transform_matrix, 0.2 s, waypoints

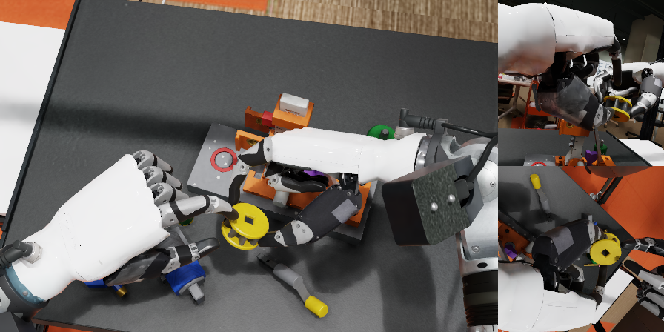R 280 -6 216, -57 60 -57, 66 74 13, 37, tips 11 77 184, 0 130 183, -11 82 116, -28 85 117, -46 87 119. L 260 17 233, 28 -84 -47, -41 34 -85, 36, tips 6 -77 185, -4 -130 181, -16 -84 118, -33 -83 117, -51 -87 118. Camera 93 -33 765, 40 6 -91, 14 -99 0
right matrix: -0.500 0.656 -0.566 0.280 0.299 0.744 0.598 -0.006 0.813 0.130 -0.568 0.216; gripper: 0.037; thumb: 0.011 0.077 0.184; index: 0.000 0.130 0.183; middle: -0.011 0.082 0.116; ring: -0.028 0.085 0.117; little: -0.046 0.087 0.119
left matrix: -0.870 -0.405 0.280 0.260 -0.428 0.340 -0.838 0.017 0.245 -0.849 -0.469 0.233; gripper: 0.036; thumb: 0.006 -0.077 0.185; index: -0.004 -0.130 0.181; middle: -0.016 -0.084 0.118; ring: -0.033 -0.083 0.117; little: -0.051 -0.087 0.118

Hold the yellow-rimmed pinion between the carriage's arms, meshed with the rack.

right matrix: -0.501 0.654 -0.567 0.279 0.297 0.745 0.597 -0.006 0.813 0.130 -0.568 0.216; gripper: 0.000
left matrix: -0.869 -0.409 0.278 0.262 -0.429 0.342 -0.836 0.012 0.247 -0.846 -0.473 0.225; gripper: 0.043; thumb: 0.006 -0.078 0.185
